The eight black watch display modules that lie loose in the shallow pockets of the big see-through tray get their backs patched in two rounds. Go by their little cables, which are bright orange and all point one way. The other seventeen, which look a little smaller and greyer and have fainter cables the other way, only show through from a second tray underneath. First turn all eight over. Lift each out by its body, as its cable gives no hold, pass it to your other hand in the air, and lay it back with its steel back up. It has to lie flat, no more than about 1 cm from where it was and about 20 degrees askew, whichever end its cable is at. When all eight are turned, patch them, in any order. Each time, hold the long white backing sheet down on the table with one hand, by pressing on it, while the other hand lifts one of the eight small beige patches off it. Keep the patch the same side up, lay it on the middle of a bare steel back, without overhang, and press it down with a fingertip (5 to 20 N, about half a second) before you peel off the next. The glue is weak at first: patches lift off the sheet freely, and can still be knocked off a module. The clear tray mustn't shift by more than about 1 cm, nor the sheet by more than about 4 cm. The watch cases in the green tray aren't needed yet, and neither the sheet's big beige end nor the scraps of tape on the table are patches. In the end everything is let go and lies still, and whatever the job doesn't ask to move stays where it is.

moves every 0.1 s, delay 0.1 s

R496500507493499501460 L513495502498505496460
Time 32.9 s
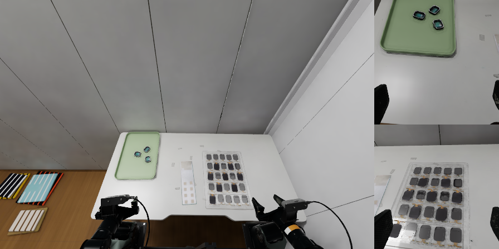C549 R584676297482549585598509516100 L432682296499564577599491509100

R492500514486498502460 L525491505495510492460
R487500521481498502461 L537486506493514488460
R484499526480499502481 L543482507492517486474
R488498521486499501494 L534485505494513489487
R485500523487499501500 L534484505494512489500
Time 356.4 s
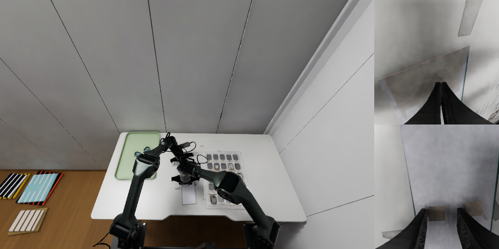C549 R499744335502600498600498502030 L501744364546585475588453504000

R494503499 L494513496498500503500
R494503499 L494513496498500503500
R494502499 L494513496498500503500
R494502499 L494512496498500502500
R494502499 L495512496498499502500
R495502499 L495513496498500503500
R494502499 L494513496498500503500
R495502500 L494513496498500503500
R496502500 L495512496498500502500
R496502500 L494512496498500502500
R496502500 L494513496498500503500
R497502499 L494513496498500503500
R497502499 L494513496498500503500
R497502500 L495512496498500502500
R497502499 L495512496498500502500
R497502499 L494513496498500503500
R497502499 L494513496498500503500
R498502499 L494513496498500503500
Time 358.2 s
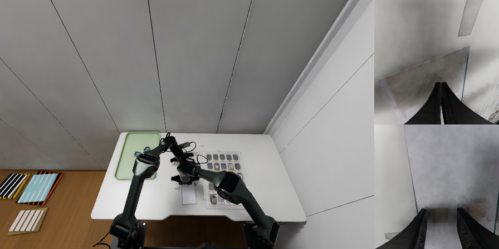C549 R499744335501600499600499502030 L501744364546585475588453504000

R498502499 L494512496498500502500
R498502499 L495512496498499502500
R498502499 L495513496498500503500
R498501499 L494513496498500503500
R498501499 L494513496498500503500
R498502499 L495512496498500502500
R498502499499500500481 L494512496498500502500
R498501499499500500481 L494513496498500503500
R501502499499500499491 L494513496498500503500
R504502498 L494513496498500503500
R504501499 L495512496498500502500
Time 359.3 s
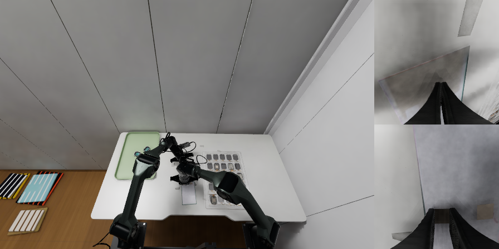C549 R497745335499600499600501502015 L501744364546585475588453504000

R504501499 L495512496498499502500
R504495499499500499506 L494513496498500503500
R503488499 L494513496498500503500
R510479506 L494513496498500503500
R516471513 L495512496498500502500
R524468520500499499500 L495512496498500502500
R529465527 L494512496498500503500
R530466529 L494513496498500503500
R533470528 L494513496498500503500
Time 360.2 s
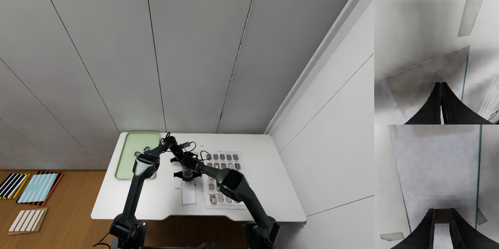C549 R503740340501600497600500501015 L501744364546585475588453504000

R537473526 L495512496498500502500
R539475526502498500500 L494512496498500502500
R528478519502498500500 L494512496498500503500
R529479518502497500500 L494513496498500503500
R535479519502497500500 L494513496498500503500
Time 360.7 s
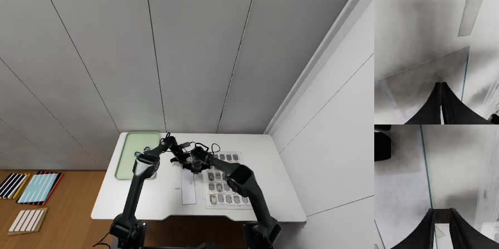C549 R515736349500600497600500501015 L501744364546585475588453504000

R540478520502497500500 L495512496498500502500
R531479517 L495512496498499502500
R532480516503499500500 L494513496498500503500
R536481516503498500500 L494513496498500503500
R541481518503497500500 L494513496498500503500
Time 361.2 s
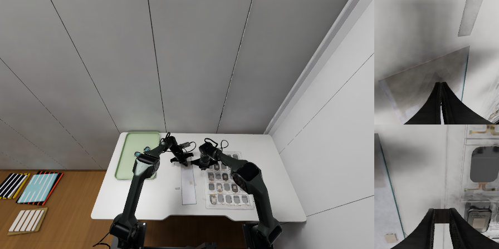C549 R528734355500600496600500502015 L501744364546585475588453504000

R531482516503498500500 L495512496498500502500
R532483515504498500500 L494512496498499502500
R537483514504498500500 L494513496498500503500
R542483514504498500500 L494513496498500503500
R532484513504498500500 L494513496498500503500
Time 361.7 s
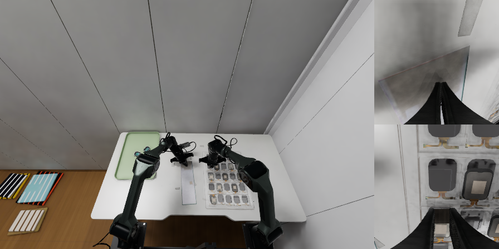C549 R542733359500600495600500504015 L501744364546585475588453504000

R533485512504498500500 L495512496498500502500
R538486511504498500500 L495512496498500502500
R543486510504498500500 L494513496498500503500
R533486509504498500500 L494513496498500503500
R534488508504498500500 L494513496498500503500
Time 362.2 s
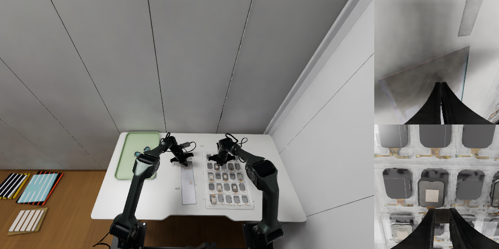C549 R556733362500600495600500504015 L501744364546585475588453504000

R535490506504498500500 L495512496498500502500
R535491505504497500500 L495512496498500502500
R534490506504498500500 L494513496498500503500
R522488506504498500500 L494513496498500503500
R516491505504498500500 L494513496498500503500
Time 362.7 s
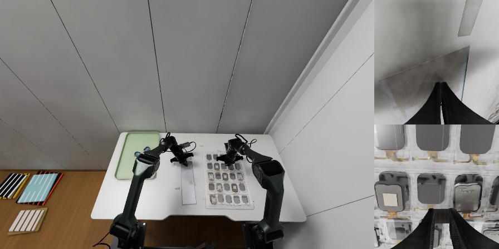C549 R568735362499600495600501505015 L501744364546585475588453504000

R513494504504498499500 L495512496498500502500
R512496504504498499500 L494512496498500502500
R511496504504499499500 L494513496498500503500
R511496504503499500500 L494513496498500503500
R511497503503499500500 L494513496498500503500
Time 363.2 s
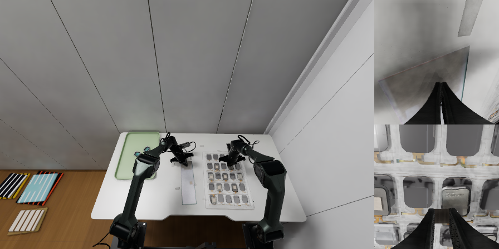C549 R571737363499600496600501506015 L501744364546585475588453504000

R510497502 L494512496498499502500
R510498502 L494512496498500502500
R508496503 L494513496498500503500
R506493503 L494513496498500503500
R505491503 L494513496498500503500
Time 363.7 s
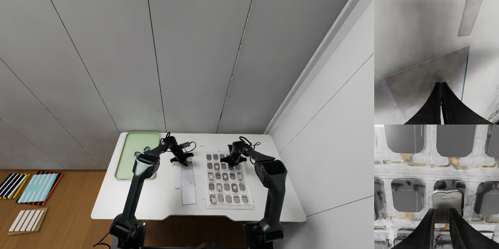C549 R574739362499600496600501506015 L501744364546585475588453504000

R504491503 L495512496498500502500
R504491503 L494512496498500502500
R504491503 L494513496498500503500
R503491503 L494513496498500503500
R502492503 L494513496498500503500
R502494502 L495512496498500502500
R501497501 L494512496498500502500
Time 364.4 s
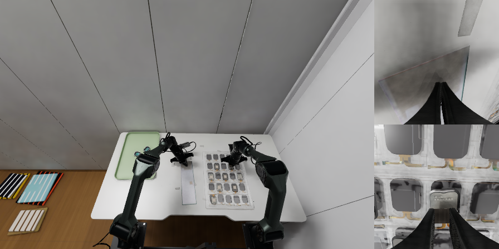C549 R575738363499600498600501506015 L501744364546585475588453504000

L494513496498500503500
L494513496498500503500
L494513496498500503500
L495512496498500502500
R501503500 L494512496498500502500
R501506500500499499500 L494513496498500503500
R502508500500498499500 L494513496498500503500
R501510500 L494513496498500503500
R500512500 L495512496498500502500
R500512499 L495512496498500502500
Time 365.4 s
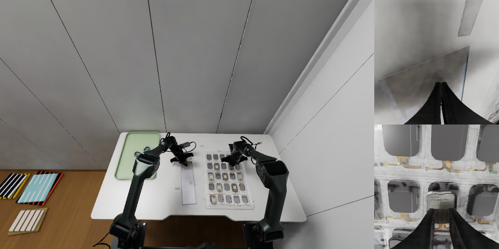C549 R575738363500600499600500508015 L501744364546585475588453504000

R500509499 L494513496498500503500
R500507499 L494513496498500503500
R500505499 L494513496498500503500
R500505499 L494512496498500502500
R500505499 L495512496498500502500
R500504500 L494513496498500503500
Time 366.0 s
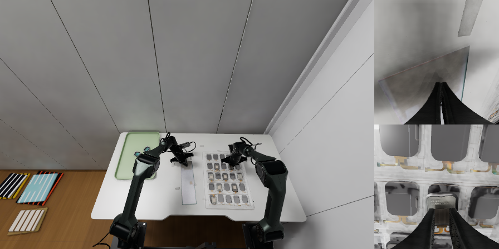C549 R575740363500600499600500508014 L501744364546585475588453504000

R500503500 L494513496498500503500
L494513496498500503500
L494512496498499502500
L495512496498500502500
L494513496498500503500
L494513496498500503500
L494513496498500503500
R500500500500500500516 L494512496498500502500
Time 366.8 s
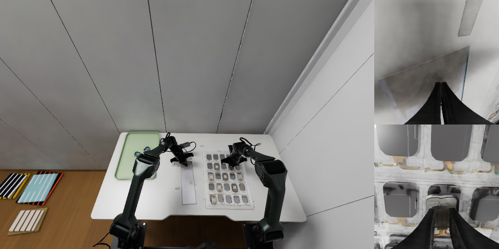C549 R575741363500600498600500508014 L501744364546585475588453504000

R500500500500500500516 L494513496498500502500
R500500500500500500509 L494513496498500503500
L494513496498500503500
L494513496498500503500
L494512496498500502500
R501495500 L495513496498500502500
R502492500 L494513496498500503500
R510493500500500496500 L494513496498500503500
R517494500500500492500 L494513496498500503500
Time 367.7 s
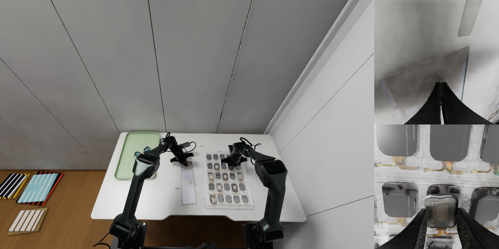C549 R576741363501600499600500509030 L501744364546585475588453504000

R514497500500501493500 L494512496498500502500
R508500500500502496500 L495512496498500502500
R503506496499502498500 L494513496498500503500
R502512493497502499500 L494513496498500503500
R501516491496501499500 L494513496498500503500
